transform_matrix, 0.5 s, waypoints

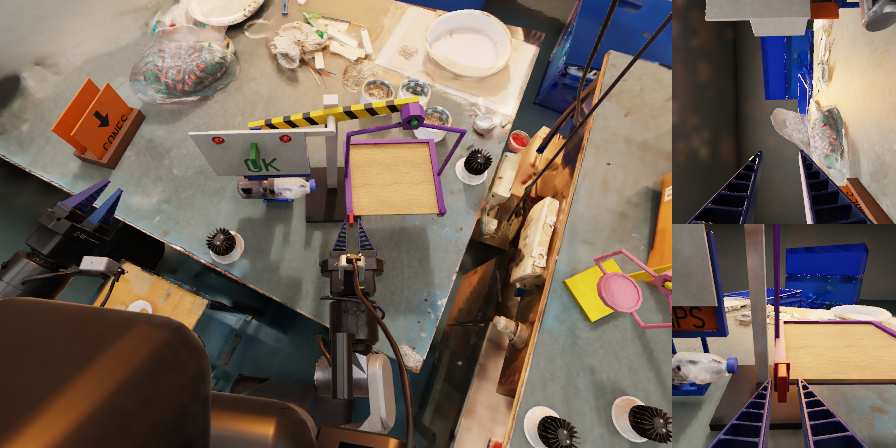R 384 -173 128, 99 13 0, 13 -99 4, 25. L 367 273 219, 91 -42 -1, -1 0 -100, 36. Camera 146 -165 762, 35 4 -94, 11 -99 0
right matrix: 0.000 0.127 0.992 0.384 0.037 -0.991 0.127 -0.173 0.999 0.037 -0.005 0.128; gripper: 0.025
left matrix: -0.420 -0.007 0.908 0.367 -0.908 0.005 -0.420 0.273 -0.001 -1.000 -0.008 0.219; gripper: 0.036

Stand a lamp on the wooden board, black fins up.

right matrix: 0.001 0.130 0.992 0.348 0.027 -0.991 0.130 -0.173 1.000 0.027 -0.004 0.128; gripper: 0.026
left matrix: -0.419 -0.007 0.908 0.367 -0.908 0.004 -0.419 0.273 -0.001 -1.000 -0.008 0.218
